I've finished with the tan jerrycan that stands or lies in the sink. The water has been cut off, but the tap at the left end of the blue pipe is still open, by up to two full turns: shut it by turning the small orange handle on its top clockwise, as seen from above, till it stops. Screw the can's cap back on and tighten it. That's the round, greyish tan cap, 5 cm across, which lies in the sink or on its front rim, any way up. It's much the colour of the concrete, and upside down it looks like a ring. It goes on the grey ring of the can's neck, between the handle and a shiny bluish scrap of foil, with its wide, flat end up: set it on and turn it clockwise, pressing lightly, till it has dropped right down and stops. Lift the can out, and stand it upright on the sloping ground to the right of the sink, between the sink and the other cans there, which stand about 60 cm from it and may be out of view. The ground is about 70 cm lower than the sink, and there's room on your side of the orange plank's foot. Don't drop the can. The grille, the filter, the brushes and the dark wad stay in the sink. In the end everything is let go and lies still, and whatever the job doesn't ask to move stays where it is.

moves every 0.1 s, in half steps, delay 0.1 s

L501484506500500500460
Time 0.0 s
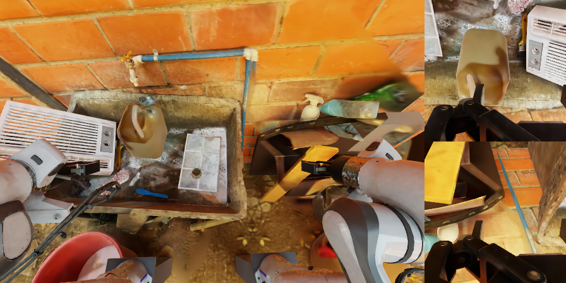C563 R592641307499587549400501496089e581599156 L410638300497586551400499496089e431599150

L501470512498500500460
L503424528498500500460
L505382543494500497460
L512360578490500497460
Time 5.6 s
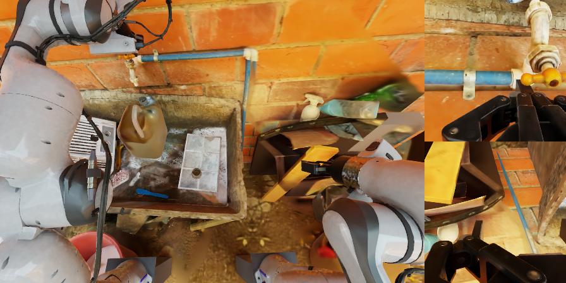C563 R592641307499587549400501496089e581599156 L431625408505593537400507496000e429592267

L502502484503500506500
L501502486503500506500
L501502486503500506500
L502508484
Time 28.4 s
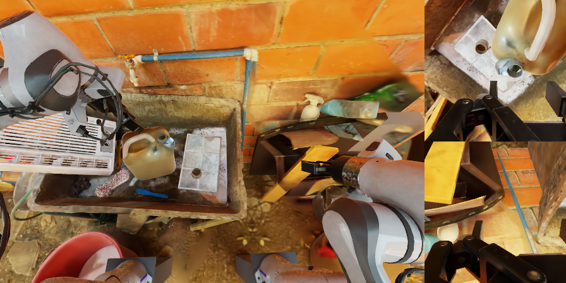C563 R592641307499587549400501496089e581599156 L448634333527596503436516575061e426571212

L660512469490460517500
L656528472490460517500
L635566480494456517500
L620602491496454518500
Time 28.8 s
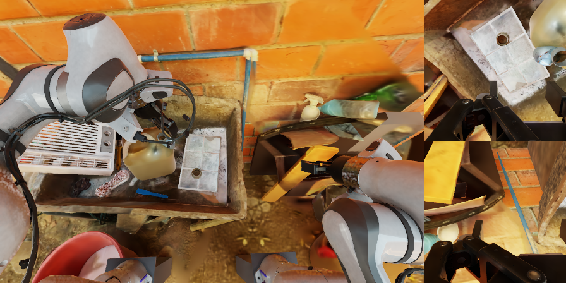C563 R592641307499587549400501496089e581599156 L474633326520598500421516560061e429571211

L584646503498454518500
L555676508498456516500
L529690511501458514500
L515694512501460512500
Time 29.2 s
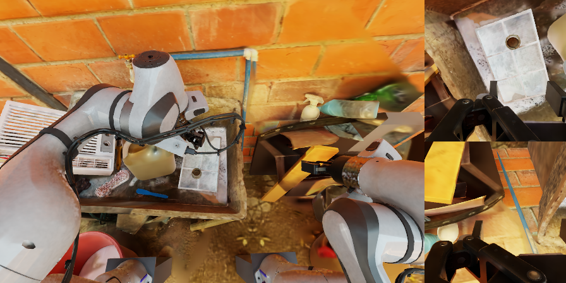C563 R592641307499587549400501496089e581599156 L488651324513599500409512539061e433571214

L509694509503462512500
L509692507503464512500
L512690505503466512500
L513690505503466512500
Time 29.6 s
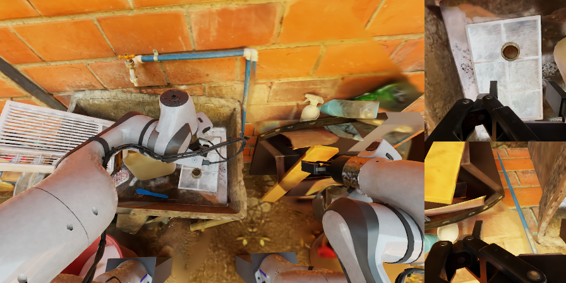C563 R592641307499587549400501496089e581599156 L489679324507600499402507519061e436572224

L515680506503468510500
L517670506503470510500
L517632506503478506500
L517598506504484504500
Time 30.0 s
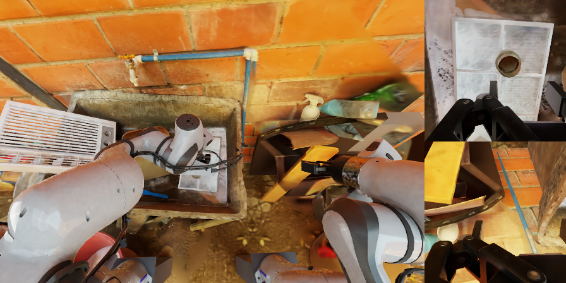C563 R592641307499587549400501496089e581599156 L490704323500600498400500502061e440575237

L515556508506492501500
L511526509506496501500
L509510511506500499500
L509504511506502499500
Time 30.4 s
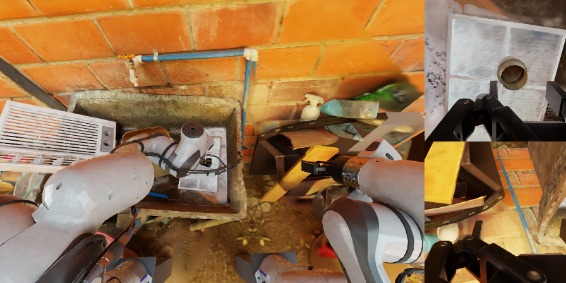C563 R592641307499587549400501496089e581599156 L491713323499600497400499495061e442578244

L509504511506502499500
L509504509506502499500
L507506507506502499500
L504506502
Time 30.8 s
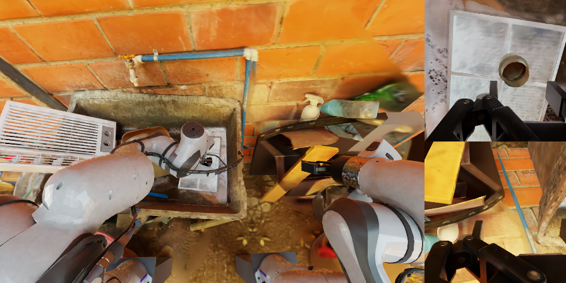C563 R592641307499587549400501496089e581599156 L492713324499600499400499496061e442578244

L500508500
L498506498
L496504496
L496502496
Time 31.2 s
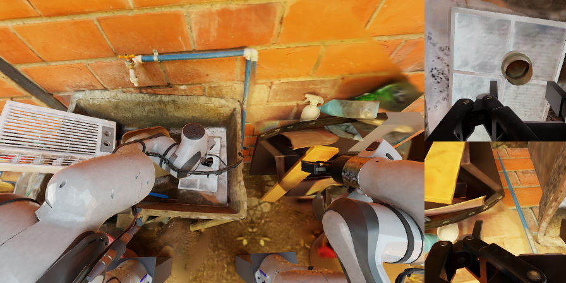C563 R592641307499587549400501496089e581599156 L492714324500600500400500496061e442579244

L496500498
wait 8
L498504500
L498510500
L498530500
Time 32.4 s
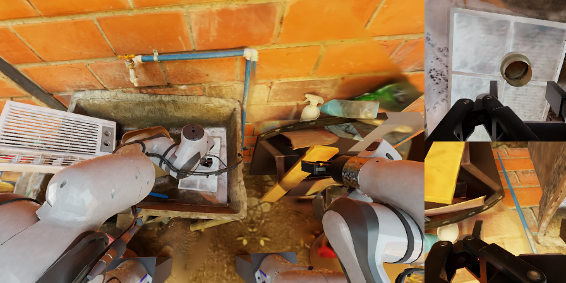C563 R592641307499587549400501496089e581599156 L492715324499600501400500496061e442579245

L496550500
L498570502
L500582502
L504580502
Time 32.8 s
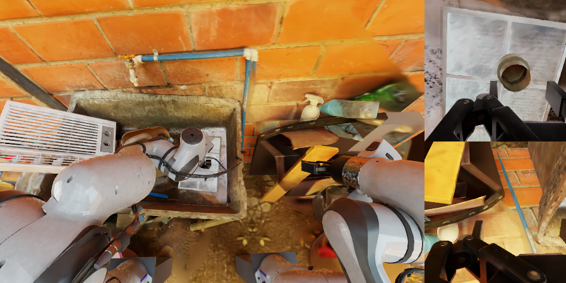C563 R592641307499587549400501496089e581599156 L490720324499600502400499496061e442580247

L508572505
L510554505
L509538507
L509522509
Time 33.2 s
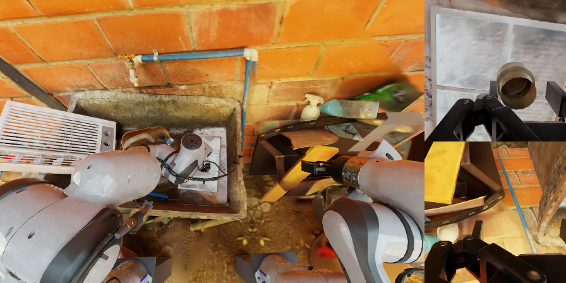C563 R592641307499587549400501496089e581599156 L490729323499600501400499496061e444583252

L509514509
L509510511
L509510511
L507510511498500500460
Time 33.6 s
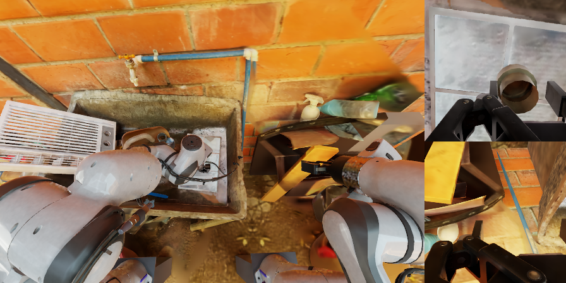C563 R592641307499587549400501496089e581599156 L490730323499600501400499496061e444584253

L507510511498500500460
L507510509498500500460
L507508507498500500460
L504508502498500502460
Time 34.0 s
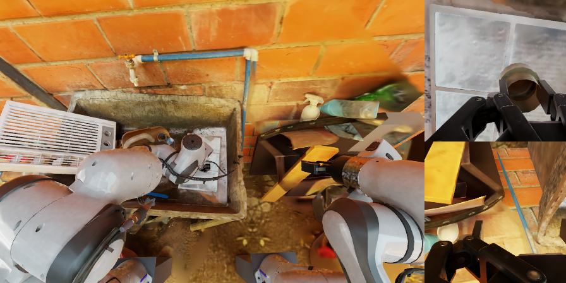C563 R592641307499587549400501496089e581599156 L491730324500600501400500496041e444584254

L502506500498500502460
L500496496498500502460
L498484496
L497450494
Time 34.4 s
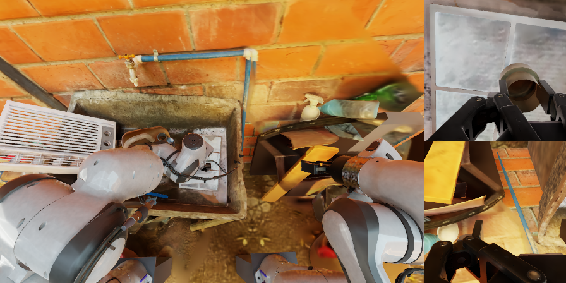C563 R592641307499587549400501496089e581599156 L492730325500600502400500496041e445584254

L497416494500502500490
L497366494509508489490
L495324487518516478490
L486298478527524469490
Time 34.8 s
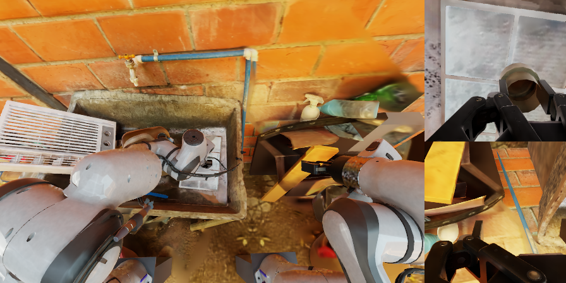C563 R592641307499587549400501496089e581599156 L494722328503600504400503498041e443582249

L473288469536528466490
R486498502497498506479 L466290464542530464490
R471496507493494513479 L464296462546532463490
R428488516482486532482 L464304464548532463490
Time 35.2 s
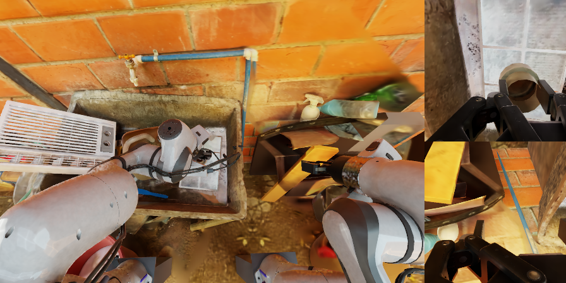C563 R591641307499587548400501496082e582598157 L496692329524596517403522512041e437573227

R389482524475478548492 L467306466548530461490
R353474537465470563500 L476310465546530461490
R336470547458466572500 L482312464545532459490
R327470554454464576500 L488312461543534458490
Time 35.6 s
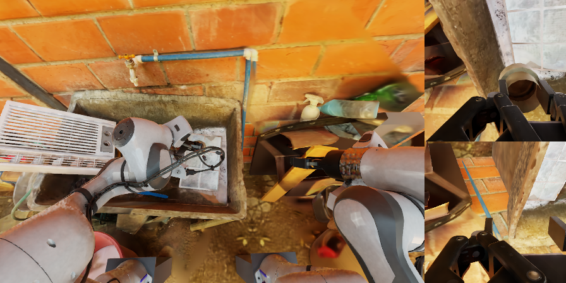C563 R575639308474588539404476488068e590593163 L493663330545582534412535532041e428571205

R329468558454462576500 L490312461543534456490
R329470560454462576500 L494312461543534456490
R331468560454462574500 L498310462543536454490
R331468560456462574500 L494306463545536453490
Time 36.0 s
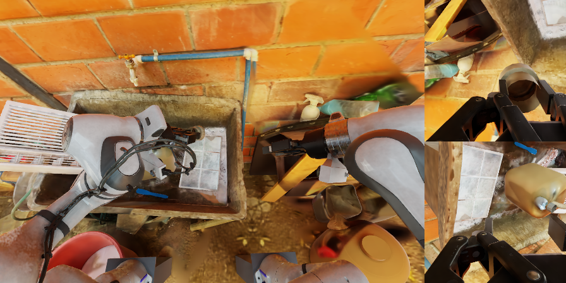C563 R548634313434574512425437481068e601581185 L491636329566563541426543552041e416574193

R331466560458462574500 L488304464549536451490
R332468563458464572500 L453362455558532448490
R332470565460464572500 L422420443564528447490
R342476566463466566500 L428514444562520450490
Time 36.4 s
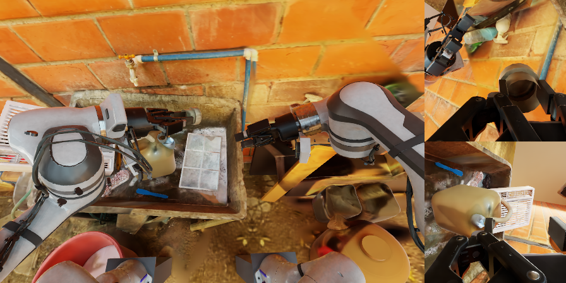C563 R522628318410540484462408488068e598574212 L487611328584535542446542573041e404578188

R350482566467468561500 L450580442557516454490
R383494558477476544500 L484590446546510465490
R414502549485480531500 L503572454535508474490
R452502533492488517500 L510528463524504482490
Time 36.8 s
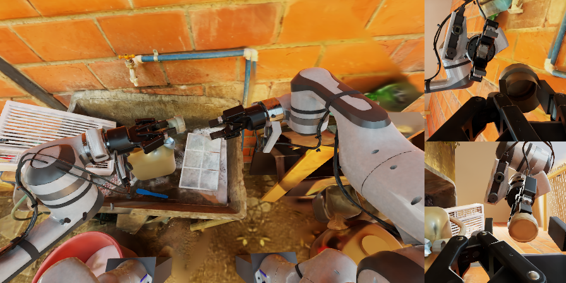C563 R501624324406505467494400502068e580573237 L478622324591508541458531585041e391584188

R480496522497492508500 L509496473515502488490
R495490513 L506480479511502489490
R501486508 L506478481509502491490
R503488506 L504478480509500491490
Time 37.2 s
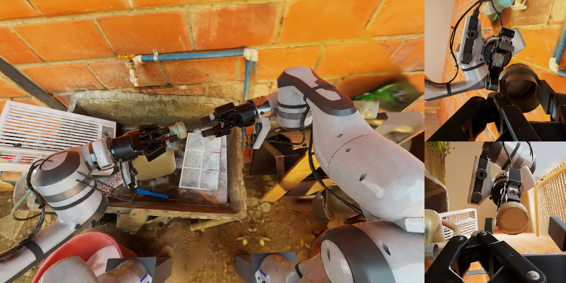C563 R496625327407501463498400503068e573576245 L478626323591504540460528587041e389584190

R502492504 L504480482507500491490
R500496504 L504484482505500492490
R498500504 L502490484505500494490
R496502504 L501496488
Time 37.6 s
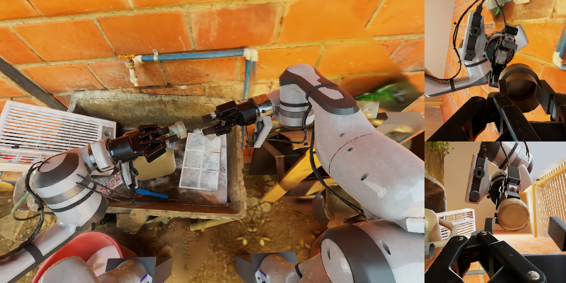C563 R497624327407500463499400503068e573576245 L479624321592500540461527588041e388585189

R496502504 L501498494
hold
L498502504
L497504506
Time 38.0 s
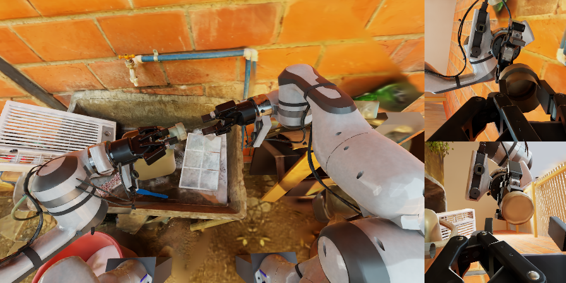C563 R497624328407500463499400503068e572576245 L479623320592498540462526589041e386587188

L497504506
L497504506
L497504506
L497504506
L497504506
L499504506
R494500495 L499504506
R489498493 L499502506
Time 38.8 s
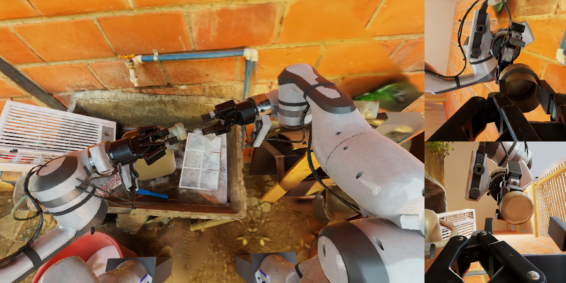C563 R496624328407500462499400504068e572576246 L479623320592498540462526589041e386587188

R469496485 L500502504
R452494479 L500498504
R438494475 L500498504
R429492470500502498500 L500496502
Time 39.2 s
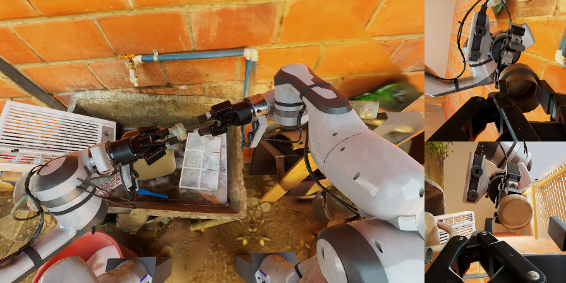C563 R492624326408500461499400504068e571576245 L479624320592498540462526588041e387586188

R437494469
R449496470
R466498476
R480498482
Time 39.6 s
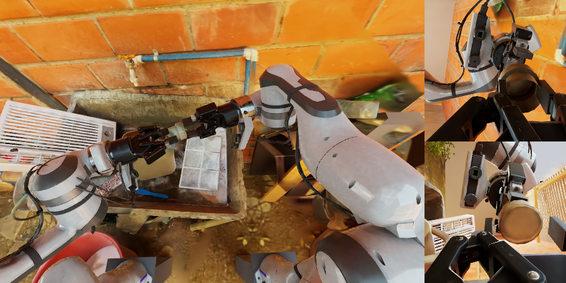C563 R482623323408501460498400503068e570576244 L479624320591498540461526588041e387586188

R491498487
R497498492
R499498492
R499500492
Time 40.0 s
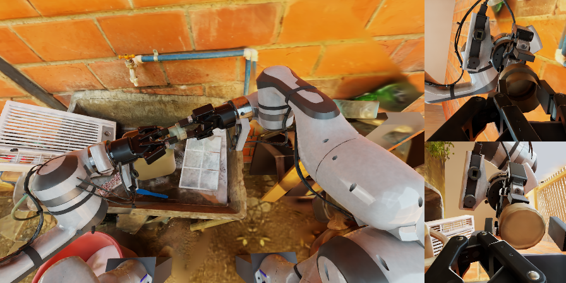C563 R481623322408500460498400504068e570575243 L479624320592498540461526589041e387586188

R499500492
R499500492
R499498492500504500460
R501498494500502500460
R502498498500502500460
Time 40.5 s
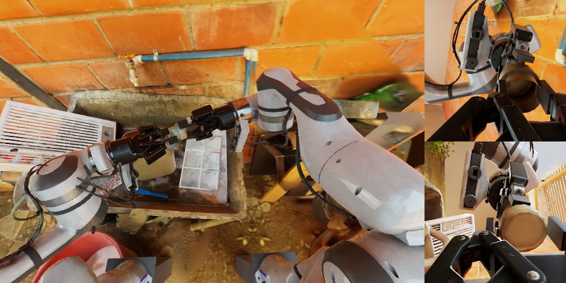C563 R480623321408501461498400504061e572575242 L479624320591499540461526589041e387586188

R504500500500500500460
R502500500500498500460
R502500500500498500460
R502500500500498500460 L500502500498500500520
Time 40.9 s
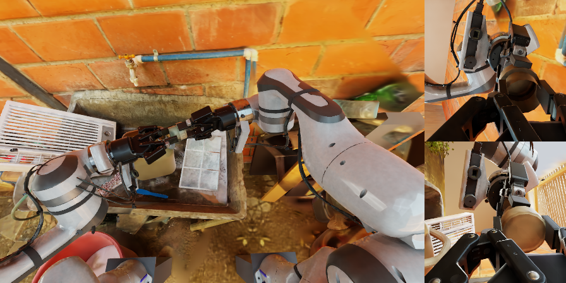C563 R480623321407500462498400504051e572575241 L479623320591498540461526589041e387586188

L500502500498500500520
L500502500498500500520
L500502500498502500512
L492502495
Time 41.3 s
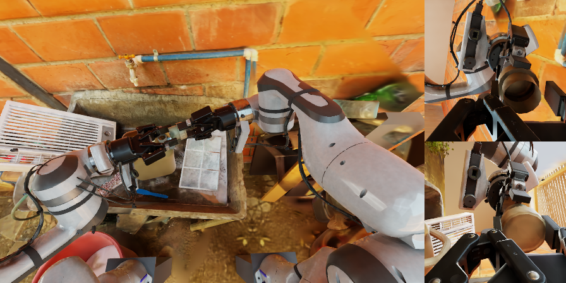C563 R480623321407500462498400504051e572575241 L479624321591499541461526588060e387586188

L485500492
L463500484
L445500472
R493506505507496495490 L413498469500504504495
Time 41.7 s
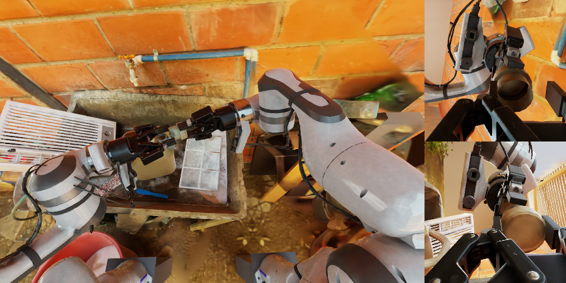C563 R481623321407500462498400504051e572575241 L476624321591500542460527588061e388586186

R489510509513490489490 L385496470499504508495
R474522519533478473490 L359492483496504518500
R459532530551468459490 L347490498493506525500
R443542542566460449490 L342494513488508533500
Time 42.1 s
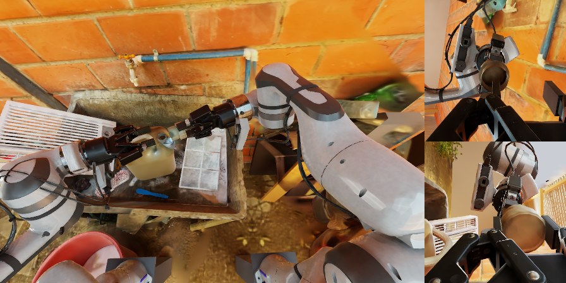C563 R480623321410509458492400496051e571575242 L459625320590509543457525587055e390588179

R432550553577454442490 L342504525486508539500
R427556563583450438490 L350540532481508546500
R422558568585450437490 L357572535478510552500
R422558572587448437490 L390616529476510554500
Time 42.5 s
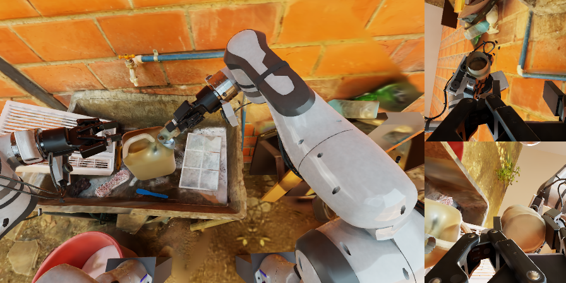C563 R473627324429548449470413460051e562579248 L434626324586527542452520585055e394586179

R422556574587448437490 L415648521476510552500
R423552576587446437490 L447658510479512546500
R423548578587446439490 L463658504481512542500
R425542577583448440490 L472624501488510533500
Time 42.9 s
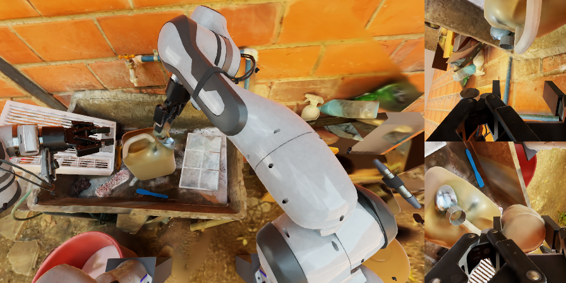C563 R464635331462584462462448423051e548587253 L422644327578551537448518584055e399580190

R428538575580448444490 L480594500493508525500
R441528564565458457490 L488558497496508516500
R452520553550466467490 L495534493499508510500
R469508541532476481490 L497518492501508506500
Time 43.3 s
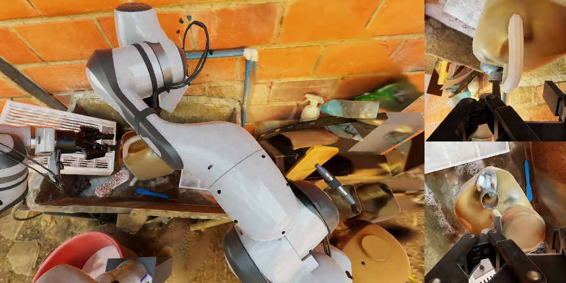C563 R456641338493599488472486405051e535596255 L419657328572562533447516583055e402576198

R482498534521484490490 L497510492502506504500
R491494527515488496490 L497508492504506502500
R494492519510490497490 L499508492502506502500
R492492515510490497490 L499506492502506502500
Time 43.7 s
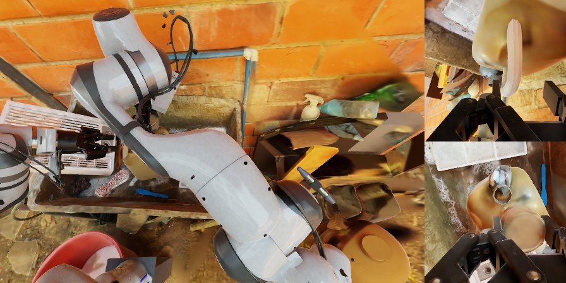C563 R454642341498600495476495403051e531600256 L419658328571563532448516584055e403576198

R491494511508490497490 L501502494
R491498509506492497490 L502498496
R491500505504494498490 L502496496
R496502502 L502494496
